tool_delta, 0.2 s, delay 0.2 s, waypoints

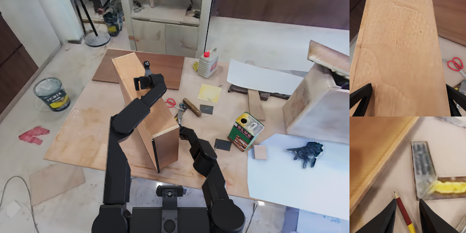R -26 1258 743, -60 62 51, 62 -3 78, 33. L -166 829 793, -46 71 54, 87 24 42, 99. Camera 1278, 0 82 57, 100 -1 0

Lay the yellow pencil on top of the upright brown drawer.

R494497500501498501502 L500500500500500500499
